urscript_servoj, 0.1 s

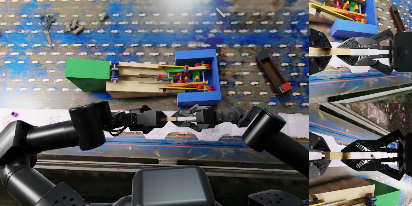R joints -21 -63 40 -134 -25 27 41, 312 -27 191, 6 80 -60, 99 3 15, 14. L joints -57 59 -60 -148 53 65 -18, 307 22 210, 15 -59 -80, -99 -4 -15, 14. Camera 153 -7 1102, 24 7 -97, 1 -100 -7
servoj([-0.3630, -1.0910, 0.7059, -2.3466, -0.4443, 0.4642, 0.7217]) # right
rq_move(222) # right
servoj([-0.9897, 1.0243, -1.0419, -2.5786, 0.9164, 1.1356, -0.3099]) # left
rq_move(220) # left

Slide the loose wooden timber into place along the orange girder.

servoj([-0.3638, -1.0897, 0.7065, -2.3481, -0.4457, 0.4639, 0.7207]) # right
rq_move(255) # right
rq_move(190) # left
